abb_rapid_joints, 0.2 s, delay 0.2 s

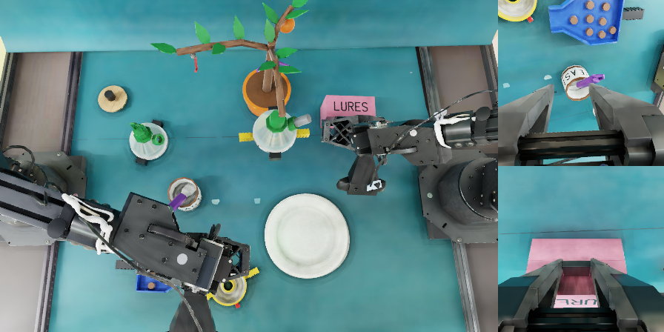R joints -14 1 48 -39 42 -72, 150 -217 48, 43 -2 -90, 4 100 0, 27. L joints -19 15 -11 -1 99 73, -126 102 209, 6 22 -97, 3 98 22, 34. Camera -138 11 796, 26 0 -97, -1 -100 0
T_ROB_R: MoveAbsJ [-14.3,0.7,48.3,-38.9,42.4,-72.0], vmax, fine, tool0;
T_ROB_R: g_MoveTo 26.8;
T_ROB_L: MoveAbsJ [-19.1,14.6,-10.6,-0.7,98.9,72.9], vmax, fine, tool0;
T_ROB_L: g_MoveTo 33.8;

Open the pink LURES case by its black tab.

T_ROB_R: g_MoveTo 0.0;
T_ROB_L: MoveAbsJ [-23.1,2.8,2.5,6.4,88.6,44.0], vmax, fine, tool0;
T_ROB_L: g_MoveTo 34.2;
